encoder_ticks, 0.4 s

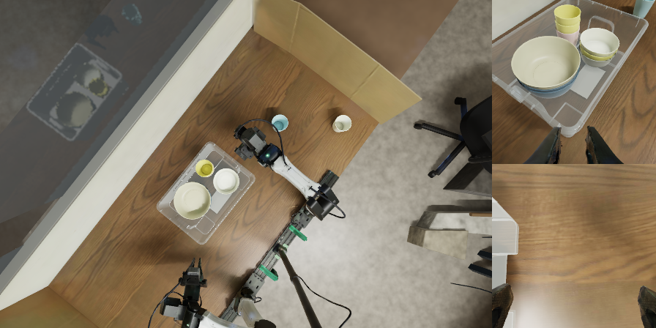R joints -6 96 75 -36 -2 -5, 432 -297 174, 54 -3 -84, -4 -100 1, 90. L joints 21 72 62 -60 59 68, 281 208 260, 48 -73 -49, -83 -55 1, 20. Camera 307 -146 1443, 5 -6 -100, -79 -61 0
1979,3143,2906,1639,2027,1989,90,2282,2867,2753,1362,2721,2816,20

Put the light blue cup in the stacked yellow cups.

1860,3094,2834,1669,1984,1934,90,2282,2867,2753,1362,2721,2816,20
